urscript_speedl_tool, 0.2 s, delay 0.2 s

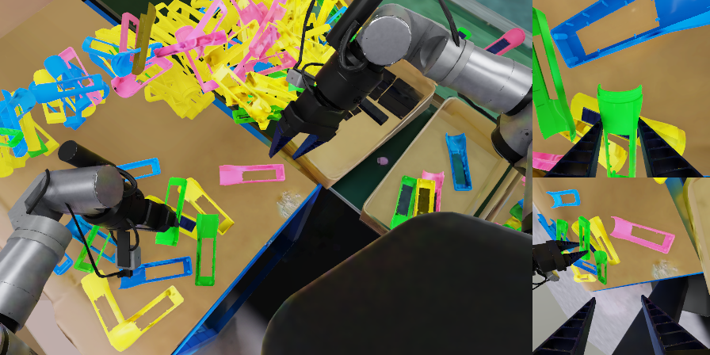R 36 640 287, -55 79 -29, 77 61 20, 61. L -225 792 177, 24 97 -3, -96 25 13, 43. Camera 878, 0 94 35, 100 0 0

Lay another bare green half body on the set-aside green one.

speedl(in_tool([0.000, 0.000, 0.000, 0.00, 0.00, 0.00]), a=5) # right
rq_move(102) # right
speedl(in_tool([0.043, 0.199, -0.107, -0.59, 0.13, -0.25]), a=5) # left
rq_move(255) # left
